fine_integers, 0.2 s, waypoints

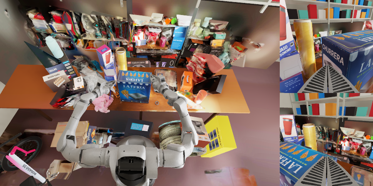R 679 -127 404, 86 40 -33, 42 -91 -1, 0. L 674 203 311, 78 -53 -34, -56 -83 0, 0. Camera -113 -27 1400, 53 0 -85, 2 -100 2
67926,-12701,40387,-23233,-4943,-16376,0,67368,20254,31066,22233,-6787,15597,0

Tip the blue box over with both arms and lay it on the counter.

66458,-16572,38680,-23197,-5389,-16283,0,67374,20267,31083,22224,-6785,15626,0
